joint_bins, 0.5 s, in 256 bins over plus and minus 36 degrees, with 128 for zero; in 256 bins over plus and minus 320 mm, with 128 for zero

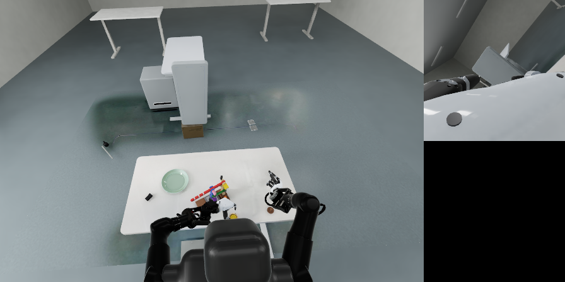R joints 105 -28 -67 89 110 -4 34, 539 -352 211, 99 5 14, 14 -58 -80, 37, tips -27 114 187, -32 174 207, -38 125 157, -59 130 148, -79 136 140. L joints -55 3 -10 -74 94 -13 18, 341 -86 66, -37 -39 -85, 78 -62 -6, 64, tips 9 102 196, 9 197 200, 23 127 151, 45 133 146, 66 138 140. Camera -45 34 1238, 65 -2 -76, -5 -100 -2

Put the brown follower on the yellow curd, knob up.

131 135 120 128 135 135 126 114 128 128 128 128 128 128 128 128 128 128 128 128 128 128 128 127 129 128 128 128 127 128 189 128 128 128 128 128 128 128 128 128 128 128 128 128 128 128
